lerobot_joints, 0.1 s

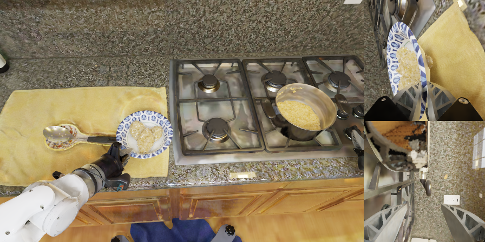R joints 62 -14 -119 -66 10 -33 -50, 497 -631 134, 99 8 -7, 7 0 100, 46. L joints -28 -19 38 -124 -3 14 -23, 509 110 79, 64 -46 -62, -50 36 -79, 7. Camera 171 -8 770, 54 -7 -84, -10 -99 2
{"right_j1.pos": 61.7, "right_j2.pos": -13.8, "right_j3.pos": -119.0, "right_j4.pos": -66.0, "right_j5.pos": 9.6, "right_j6.pos": -32.9, "right_j7.pos": -49.5, "right_grip.pos": 54, "left_j1.pos": -27.6, "left_j2.pos": -18.6, "left_j3.pos": 38.3, "left_j4.pos": -123.8, "left_j5.pos": -3.0, "left_j6.pos": 14.5, "left_j7.pos": -23.0, "left_grip.pos": 9}

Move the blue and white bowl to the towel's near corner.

{"right_j1.pos": 61.7, "right_j2.pos": -13.8, "right_j3.pos": -119.0, "right_j4.pos": -66.0, "right_j5.pos": 9.6, "right_j6.pos": -32.9, "right_j7.pos": -49.5, "right_grip.pos": 54, "left_j1.pos": -29.3, "left_j2.pos": -12.0, "left_j3.pos": 39.9, "left_j4.pos": -128.8, "left_j5.pos": 1.2, "left_j6.pos": 11.3, "left_j7.pos": -25.4, "left_grip.pos": 0}
